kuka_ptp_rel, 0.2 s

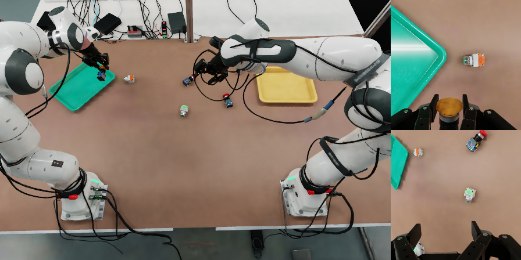R joints 21 1 22 -125 45 143 10, 410 -47 294, 0 57 -82, 0 -82 -57, 80. L joints -10 15 7 -116 -15 133 7, 595 473 173, 2 -17 -99, 0 -99 17, 40. Camera -245 -17 1117, 44 0 -90, -1 -100 -1

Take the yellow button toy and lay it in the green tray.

R: PTP_REL {A1 0.01, A2 0.03, A3 0.01, A4 -0.05, A5 0.06, A6 0.07, A7 -0.06}
R: GRIP(80.1)
L: PTP_REL {A1 1.54, A2 3.63, A3 2.14, A4 3.34, A5 3.11, A6 0.00, A7 1.34}
L: GRIP(0.0)
